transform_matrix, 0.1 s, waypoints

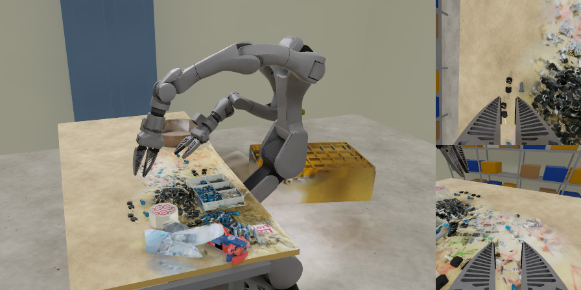R 476 -161 69, 79 27 -55, 35 -94 3, 54. L 723 150 138, 34 3 -94, -94 -9 -34, 28. Camera 960 1686 808, -32 -88 -34, -94 34 0
right matrix: 0.508 0.346 0.789 0.476 0.216 -0.938 0.273 -0.161 0.834 0.032 -0.551 0.069; gripper: 0.054
left matrix: 0.101 -0.936 0.336 0.723 -0.995 -0.095 0.035 0.150 -0.001 -0.338 -0.941 0.138; gripper: 0.028

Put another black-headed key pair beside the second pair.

right matrix: 0.616 0.290 0.733 0.421 0.182 -0.957 0.226 -0.204 0.767 -0.006 -0.642 0.054; gripper: 0.056
left matrix: 0.100 -0.936 0.337 0.724 -0.995 -0.095 0.031 0.151 0.002 -0.339 -0.941 0.137; gripper: 0.030
